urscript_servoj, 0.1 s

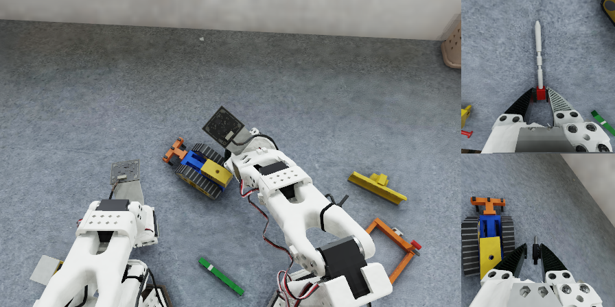R joints -23 -5 45 8 -55, 248 -25 57, 63 25 -74, 67 -64 36, 8. L joints -4 -38 74 54 -77, 97 111 13, 0 0 -100, 21 -98 0, 11. Camera -2 0 553, 41 -1 -91, 3 -100 3
servoj([-0.3993, -0.0936, 0.7789, 0.1323, -0.9651]) # right
rq_move(236) # right
servoj([-0.0736, -0.6677, 1.2926, 0.9451, -1.3355]) # left
rq_move(230) # left

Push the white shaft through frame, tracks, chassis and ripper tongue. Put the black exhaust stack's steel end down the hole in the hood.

servoj([-0.3963, -0.1182, 0.8154, 0.1050, -0.5356]) # right
rq_move(255) # right
rq_move(255) # left
